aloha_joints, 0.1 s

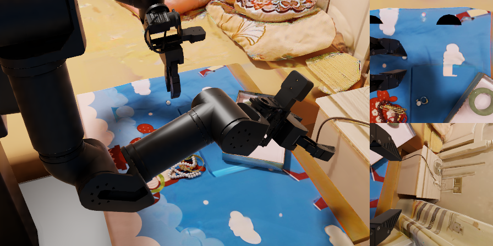R joints -5 -10 2 -106 -9 49 6, 586 -219 182, 80 16 -57, 18 -98 -2, 108. L joints -27 48 -48 -96 120 51 67, 356 215 64, 3 0 -100, -1 -100 0, 33. Camera 37 -816 904, 24 70 -67, 94 -33 0
[-0.464, 0.846, -0.834, -1.667, 2.086, 0.896, 1.174, 0.31, -0.084, -0.175, 0.038, -1.851, -0.161, 0.857, 0.106, 1.00]

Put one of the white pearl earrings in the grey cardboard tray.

[-0.452, 0.874, -0.826, -1.678, 2.085, 0.901, 1.156, 0.30, -0.084, -0.175, 0.038, -1.851, -0.161, 0.857, 0.106, 1.00]
